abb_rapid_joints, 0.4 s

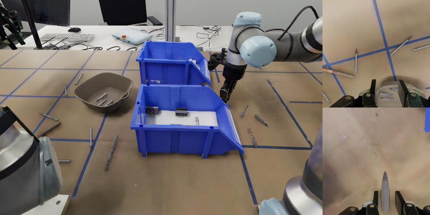R joints 90 -68 115 -138 -90 -57, 529 -243 26, 0 0 -100, 84 -55 0, 27. L joints -55 -100 -92 -86 79 -39, 530 522 254, 0 -23 -97, 97 -26 6, 34. Camera -68 -18 508, 74 5 -67, 5 -100 -2
T_ROB_R: MoveAbsJ [89.7,-67.7,115.1,-138.1,-89.6,-56.8], vmax, fine, tool0;
T_ROB_R: g_MoveTo 26.9;
T_ROB_L: MoveAbsJ [-55.2,-99.6,-91.7,-85.9,79.4,-39.4], vmax, fine, tool0;
T_ROB_L: g_MoveTo 33.7;

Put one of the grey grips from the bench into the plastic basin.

T_ROB_R: MoveAbsJ [89.8,-66.7,115.4,-139.2,-89.6,-56.8], vmax, fine, tool0;
T_ROB_R: g_MoveTo 24.7;
T_ROB_L: g_MoveTo 33.5;
